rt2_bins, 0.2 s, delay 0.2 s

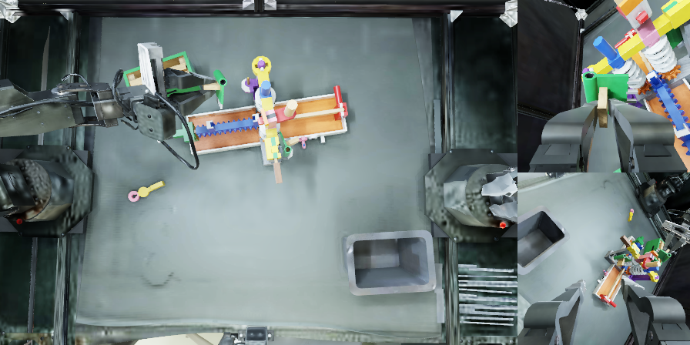R -7 -294 336, -1 68 -73, 57 61 56, 40. L 184 84 185, 29 -86 -43, -79 5 -61, 8. Camera -5 -7 717, 7 1 -100, 1 -100 0

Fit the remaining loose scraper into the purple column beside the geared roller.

0 128 128 128 128 128 128 93 129 129 125 115 152 129 255
